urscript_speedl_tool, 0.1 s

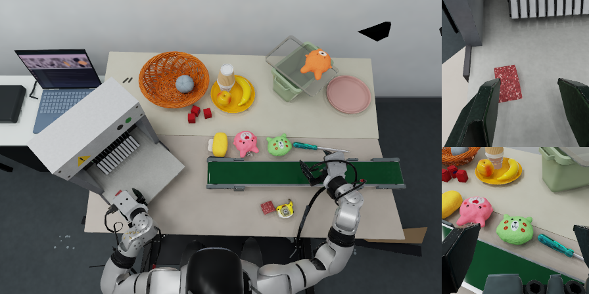R 289 808 271, -34 43 84, 93 1 37, 82. L -310 909 173, -56 51 65, 76 -1 66, 48. Camera 1034, 0 93 36, 100 0 0

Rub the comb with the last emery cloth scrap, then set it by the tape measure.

speedl(in_tool([0.000, 0.000, 0.000, 0.00, 0.00, 0.00]), a=5) # right
rq_move(0) # right
speedl(in_tool([0.007, -0.027, 0.010, 0.11, -0.02, -0.06]), a=5) # left
rq_move(104) # left
